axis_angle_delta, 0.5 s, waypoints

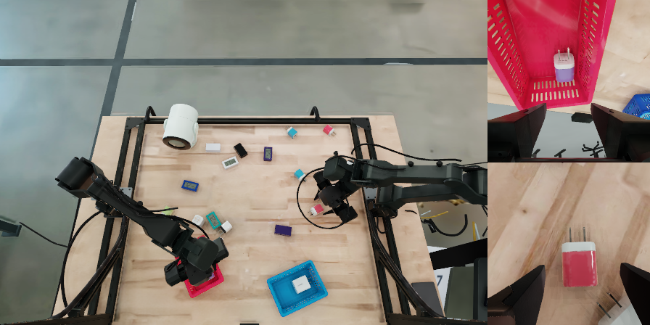R 3 -254 46, -23 45 -86, 89 45 0, 54. L -218 133 89, -37 -30 -88, 44 -89 12, 53. Camera -292 21 1027, 43 0 -91, 0 -100 0

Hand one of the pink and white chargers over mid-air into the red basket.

right position: -0.4 0.6 -2.6; rotation: -0.29 0.02 0.96 1.5; gripper: 5.4
left position: 0.0 0.0 0.0; gripper: 5.4
